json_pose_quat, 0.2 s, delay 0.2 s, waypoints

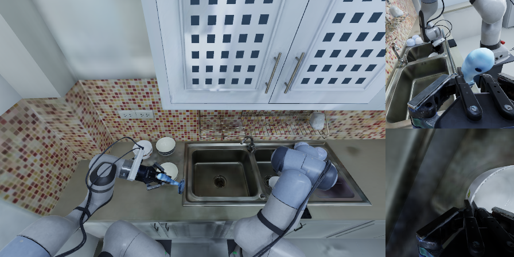R 381 -644 -108, -1 0 -100, 87 49 -1, 6. L 264 147 335, -9 -93 -36, -97 16 -16, 25. Camera -103 11 1077, 69 1 -72, 0 -100 -2
{"right": {"position": [0.381, -0.644, -0.108], "rotation": [0.002, -0.504, -0.863, 0.003], "gripper": 0.006}, "left": {"position": [0.264, 0.147, 0.335], "rotation": [0.385, 0.499, -0.657, 0.414], "gripper": 0.025}}

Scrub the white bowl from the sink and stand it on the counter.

{"right": {"position": [0.390, -0.630, -0.031], "rotation": [0.004, -0.500, -0.866, 0.005], "gripper": 0.000}, "left": {"rotation": [0.384, 0.502, -0.657, 0.412], "gripper": 0.000}}
